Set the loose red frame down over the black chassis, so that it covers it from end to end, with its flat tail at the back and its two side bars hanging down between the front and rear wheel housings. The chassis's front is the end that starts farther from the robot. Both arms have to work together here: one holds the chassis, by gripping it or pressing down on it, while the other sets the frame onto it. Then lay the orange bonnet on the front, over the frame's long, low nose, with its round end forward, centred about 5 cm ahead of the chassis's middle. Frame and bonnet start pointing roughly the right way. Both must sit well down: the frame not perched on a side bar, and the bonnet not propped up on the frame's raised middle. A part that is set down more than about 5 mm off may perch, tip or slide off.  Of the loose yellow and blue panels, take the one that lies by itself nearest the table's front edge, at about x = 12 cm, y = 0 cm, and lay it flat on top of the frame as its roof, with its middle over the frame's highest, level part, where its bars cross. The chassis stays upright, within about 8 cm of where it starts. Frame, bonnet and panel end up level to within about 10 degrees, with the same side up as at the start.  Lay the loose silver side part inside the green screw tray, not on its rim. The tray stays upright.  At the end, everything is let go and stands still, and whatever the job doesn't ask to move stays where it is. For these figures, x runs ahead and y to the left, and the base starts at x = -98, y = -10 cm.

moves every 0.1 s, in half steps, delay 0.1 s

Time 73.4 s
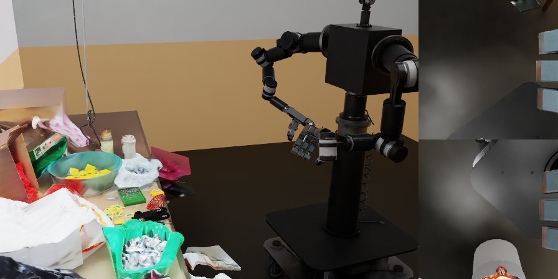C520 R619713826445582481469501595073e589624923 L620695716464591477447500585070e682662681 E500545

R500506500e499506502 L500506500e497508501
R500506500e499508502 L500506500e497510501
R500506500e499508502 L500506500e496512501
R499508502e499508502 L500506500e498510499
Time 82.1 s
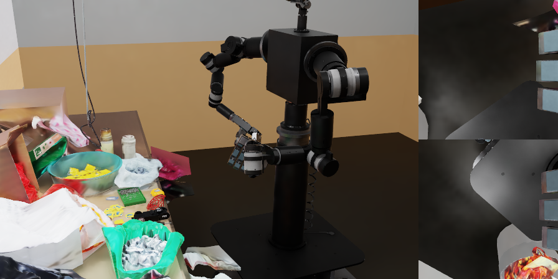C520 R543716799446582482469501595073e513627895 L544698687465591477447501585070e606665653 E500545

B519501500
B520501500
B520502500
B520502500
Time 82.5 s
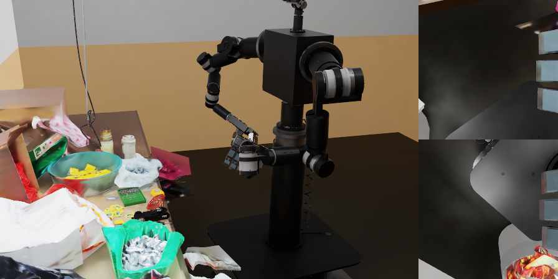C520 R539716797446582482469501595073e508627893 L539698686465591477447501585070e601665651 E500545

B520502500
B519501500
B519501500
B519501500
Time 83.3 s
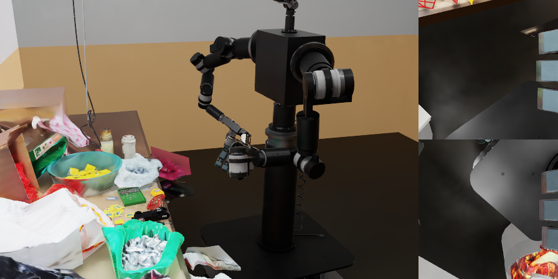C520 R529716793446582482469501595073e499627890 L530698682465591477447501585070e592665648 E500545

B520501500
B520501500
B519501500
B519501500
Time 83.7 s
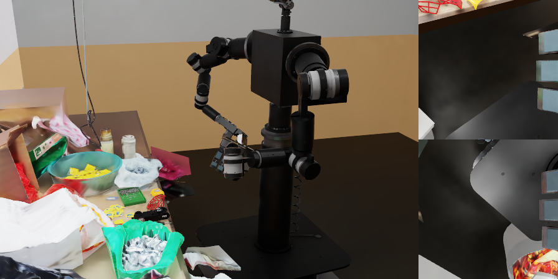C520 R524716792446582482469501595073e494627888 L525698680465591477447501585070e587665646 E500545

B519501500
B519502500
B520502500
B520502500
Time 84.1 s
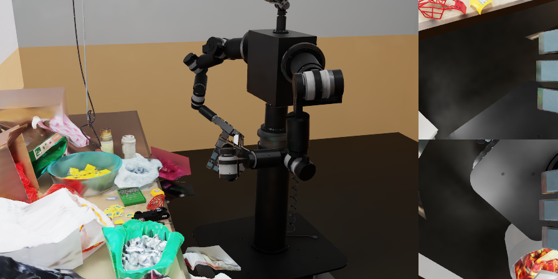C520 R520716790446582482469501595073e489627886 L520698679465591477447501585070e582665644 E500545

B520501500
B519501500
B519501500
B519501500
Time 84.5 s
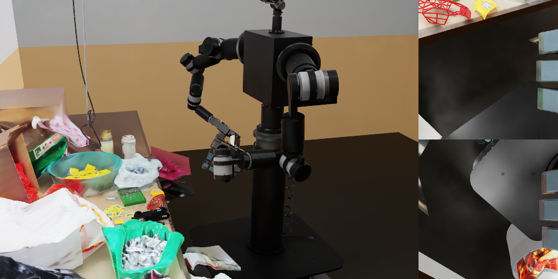C520 R515716788446582482469501595073e484627884 L515698677465591477447501585070e578665643 E500545

B519501500
B520501500
B520501500
B520501500
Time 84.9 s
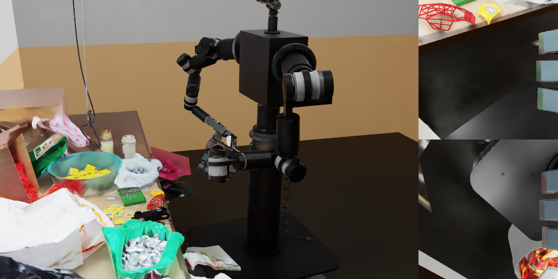C520 R510716786446582482469501595073e480627883 L511698675465591477447501585070e573665641 E500545

B519501500
B519501500
B519501500
B519501500
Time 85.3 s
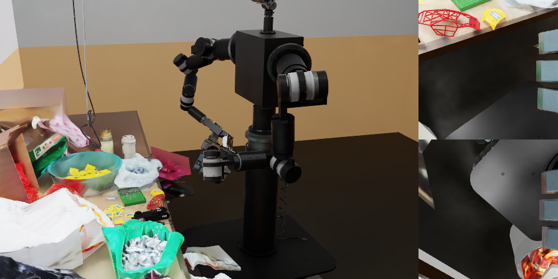C520 R506716785446582482469501595073e475627881 L506698673465591477447501585070e568665639 E500545

B520501500
B520502500
B520502500
B519502500
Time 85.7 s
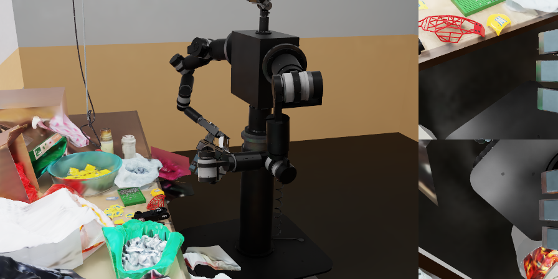C520 R501716783446582482469501595073e470627879 L501698672465591477447501585070e564665637 E500545

B519501500
B519501500
B519501500
B520501500
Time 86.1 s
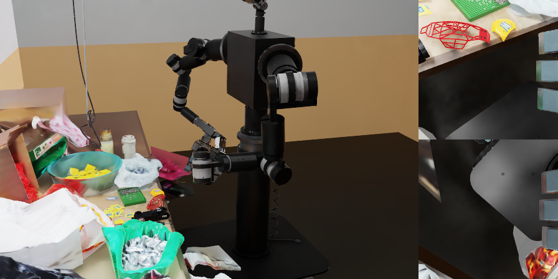C520 R496716781446582482469501595073e466627877 L497698670465591477447501585070e559665636 E500545

B520501500
B520501500
B519501500
B519501500
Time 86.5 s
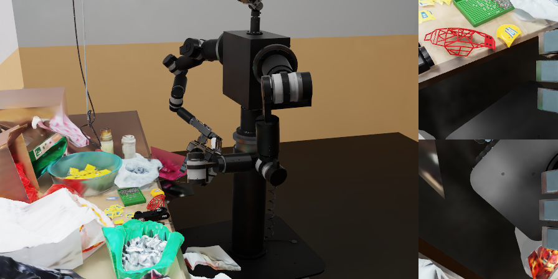C520 R492716779446582482469501595073e461627876 L492698668465591477447501585070e554665634 E500545

B519501500
B519501500
B520501500
B520501500
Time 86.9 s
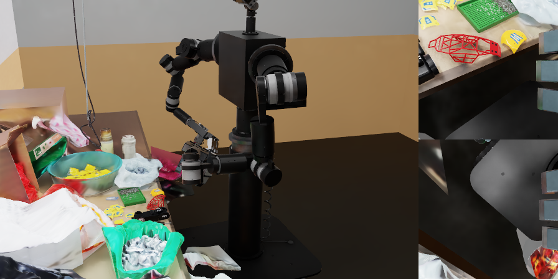C520 R487716778446582482469501595073e456627874 L487698666465591477447501585070e550665632 E500545

B520501500
B519502500
B519502500
B519502500
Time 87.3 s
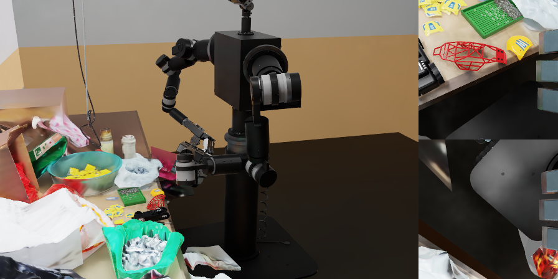C520 R482716776446582482469501595073e452627872 L483698665465591477447501585070e545665630 E500545

B519501500
B520501500
B520501500
B520501500
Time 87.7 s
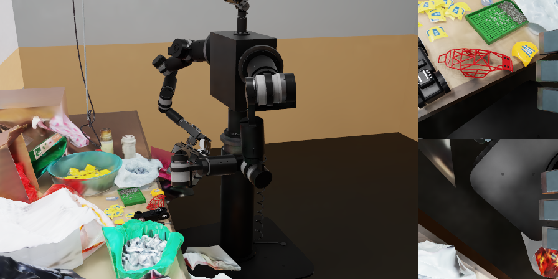C520 R478716774446582482469501595073e447627870 L478698663465591477447501585070e540665629 E500545

B520501500
B519501500
B519501500
B519501500
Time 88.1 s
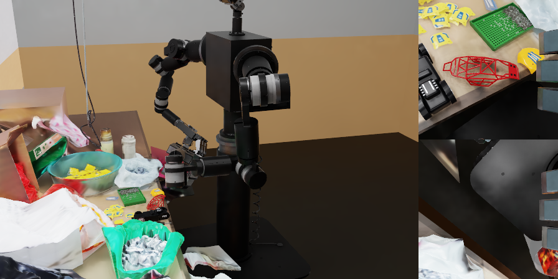C520 R473716772446582482469501595073e442627869 L473698661465591477447501585070e535665627 E500545

B519501500
B519501500
B520501500
B520501500
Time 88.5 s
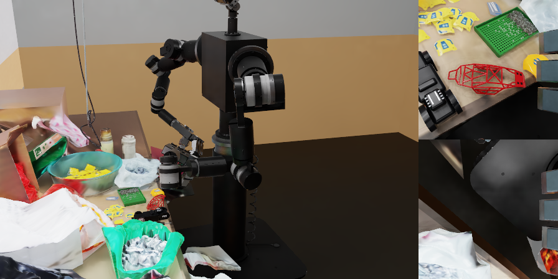C520 R468716771446582482469501595073e438627867 L469698659465591477447501585070e531665625 E500545

B520501500
B515501500
B509501500
hold
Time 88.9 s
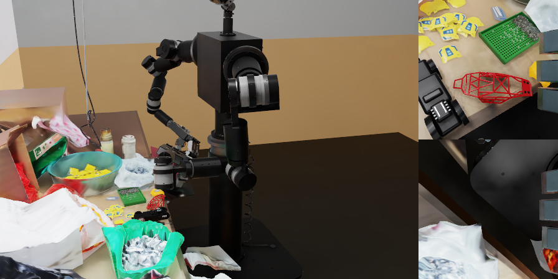C520 R464716769446582482469501595073e434627866 L464698658465591477447501585070e527665624 E500545

hold
hold
hold
E500617
E500617
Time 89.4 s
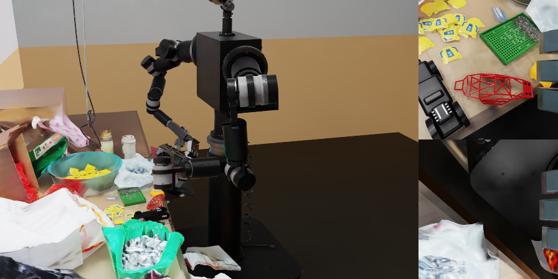C520 R464716769446582482469501595073e433627866 L464698658465591477447501585070e526665624 E500551

E500575
E500520
hold
hold
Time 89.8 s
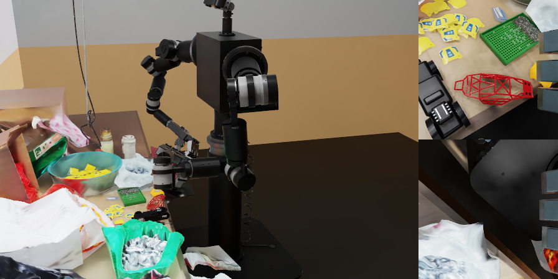C520 R464716769446582482469501595073e433627866 L464698658465591477447501585070e526665624 E500568

B505499498
B510497497
B514494496
B516492495
B517491495
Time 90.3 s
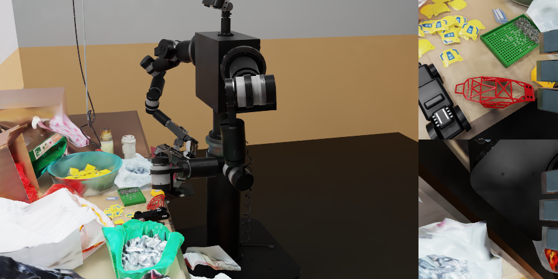C520 R462716769445582482470501595073e431627866 L461698658465591477447501585070e523665624 E500568

B517490495
B517490495
B517490494
B517490494
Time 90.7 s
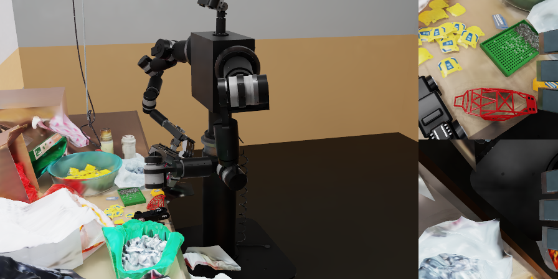C520 R457716770445582482470501596073e428627867 L456698659464591478448501585070e518665624 E500568

B517490494
B513493496
B509495497
B504497498
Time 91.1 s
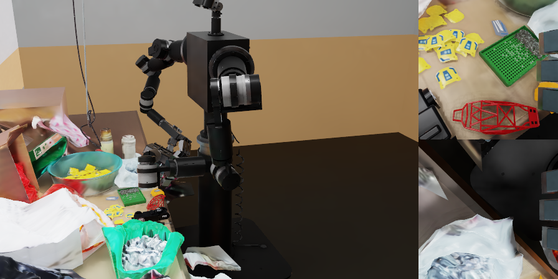C520 R453716772445582483471501596073e425627869 L451698660464591478449501586070e513665625 E500568

hold
hold
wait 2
L498504499503490499500
L497510497503480499500
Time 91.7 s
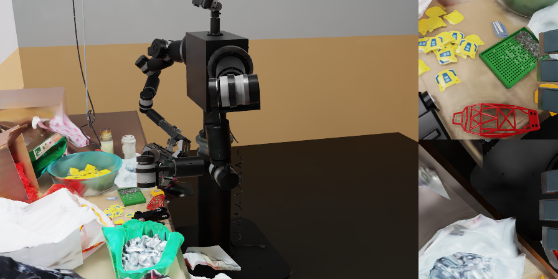C520 R453716772445582483471501596073e425627869 L451698661465591478447501585070e515664626 E500568

L496518494503462497500
L494522494503450497500
L496524494503446497500
L496524492506446496500e593480531
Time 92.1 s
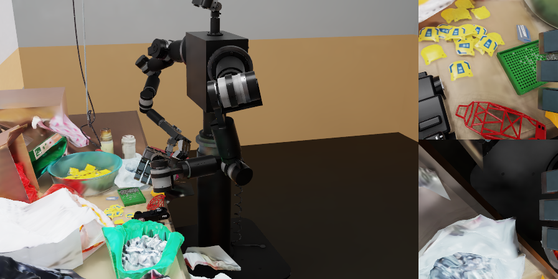C520 R453716772445582483472501596073e425627869 L449702659475592470423500563070e527662633 E500568

L496524492506448496500e590478521
L498522493503450497500
L499516497503466497500
L501510498503478497500e539492496
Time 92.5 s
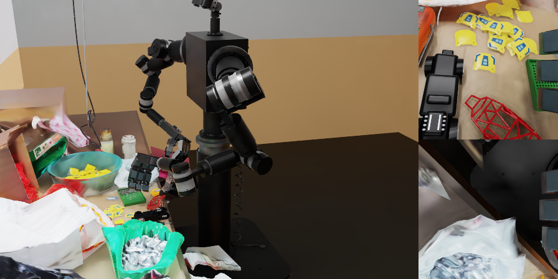C520 R453716772445582483471501596073e425627869 L448706658488593466406500535070e542657639 E500568

L500504500501490498500e528504480
hold
hold
hold
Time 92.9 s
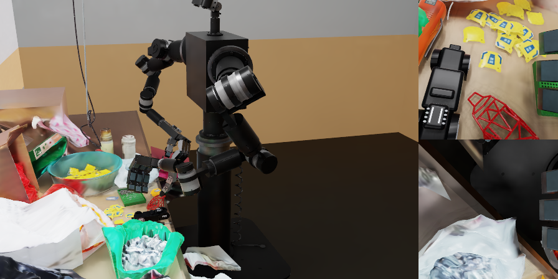C520 R453716772445582483471501596073e425627869 L448706658490593465404501530070e546657638 E500568

hold
L498518499
L496534499
L496546499e508518458
L494552498e508522450
L495542496
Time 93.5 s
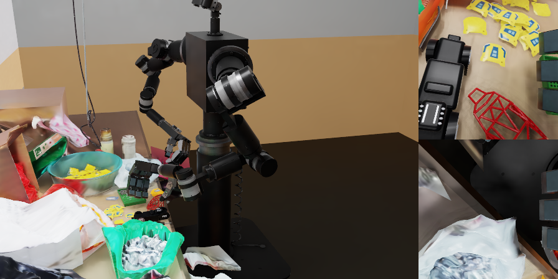C520 R453716772445582483471501596073e425627869 L447716657490593465405501530070e546658634 E500568

L496530499
L498514499
Le505504485
L500500500500500500471e505504485
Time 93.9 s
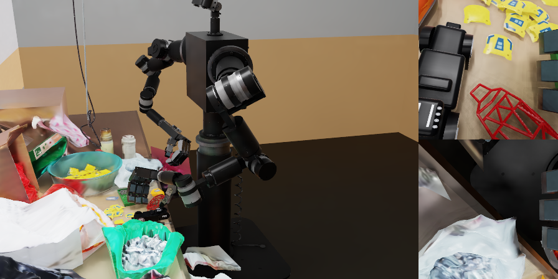C520 R453716772445582483471501596073e425627869 L447719657490593465405501530070e546660631 E500568

L500500500500500500471
hold
hold
hold
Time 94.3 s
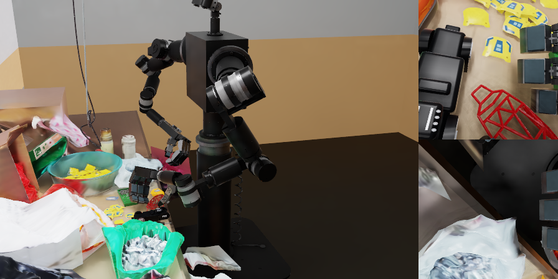C520 R453716772445582483471501596073e425627869 L446719657490593465405501530040e546660630 E500568

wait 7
R496486482 L500480500
R493470464 L500458500
R485440425498498506500 L496434492499506502500
R479418398497498508500 L494422487500512500500e480522460
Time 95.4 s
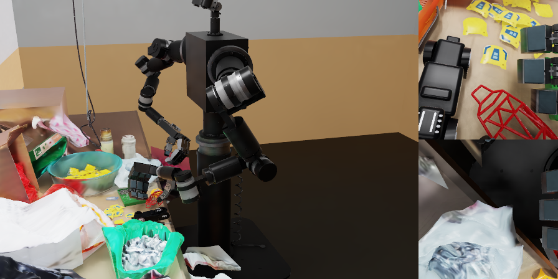C520 R452710765445582485472499596073e423631864 L447711657490594466405501531040e544662627 E500568

R475416378492496510500 L485446474499528502500e441540425
R478424375494496511500 L480474460497540501500
R485454362491496514500e488598378 L475490449498550499500
R492484352488496517500e506600361 L470494446498556499500
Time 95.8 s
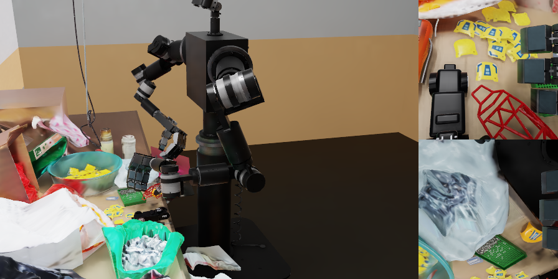C520 R447695738439577480470501595073e418645846 L443703651482594470417501556040e528667612 E500568

R504504349489498515500 L468494443498556499500
R505508346487496515500 L468494443498558499500
R512512350486498516500 L470494444498554499500
R523516354487498519500e547546370 L472492446498552499500
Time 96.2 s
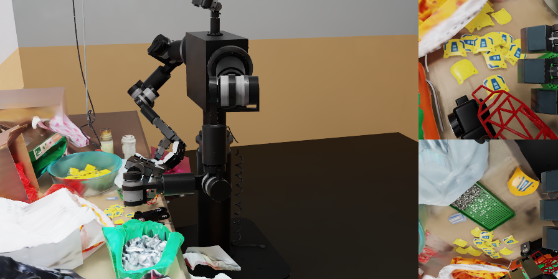C520 R448697707431568474469505595074e422660818 L438702639473594479446503584040e502665594 E500568

R540520361487498521500e569540382 L479494463501538498500
R553522368485500520500 L485496476501522498500
R559524372484500522500 L493498489500510500500
R556524369484500522500e604514404
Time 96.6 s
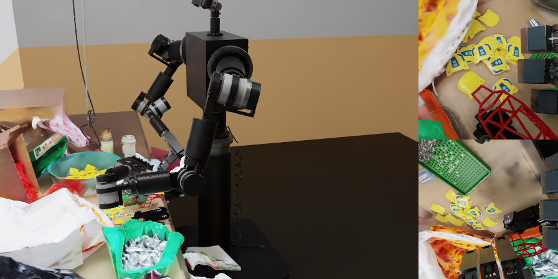C520 R456702679421553468468509594074e435666795 L435702633470594485463504593040e487659588 E500568

R554526377488500517500e606504409
R552528387492500512500
R540528398496500507500
R535528408e555472417
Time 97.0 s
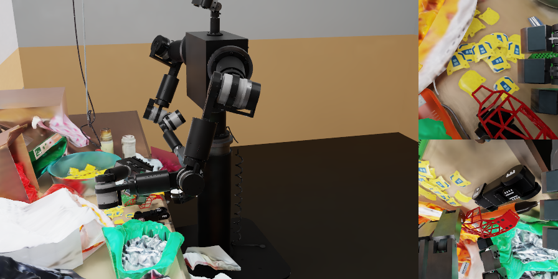C520 R467709656417543465466512593074e451665777 L435702633470594485464504593040e486659588 E500568

R521518431e552476439
R521512456
R509506480
R502500494
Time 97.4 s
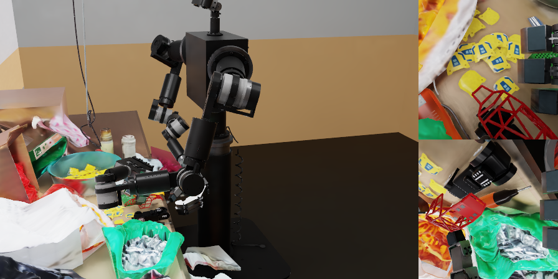C520 R470712646417543465466512593074e458661767 L435702633470594485464504593040e487659588 E500568

hold
hold
R487508494 L509506503
R476518490 L517510506500498500500
R466522487500498500500 L521516507
